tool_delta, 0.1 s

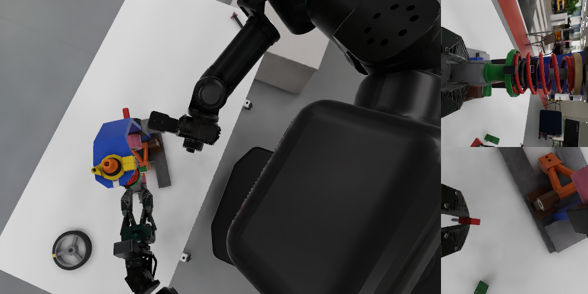R -93 883 175, -17 98 7, 25 -3 97, 10. L -250 823 24, -18 30 94, 98 2 18, 26. Camera 958, 0 98 18, 100 0 0

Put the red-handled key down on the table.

R496503505497493502490 L500500500500500500474
